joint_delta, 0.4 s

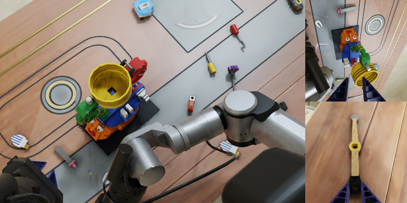R joints -76 -11 63 -78 -87 58 -128, 261 245 11, -26 66 -70, 94 35 -1, 17. L joints -111 94 -58 -92 119 93 -41, 396 246 365, 38 -28 -88, 93 11 36, 21. Camera 142 183 1201, 26 -21 -94, -63 -78 0

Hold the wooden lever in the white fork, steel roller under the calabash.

R486491489482498513522483 L480482509499488498505499
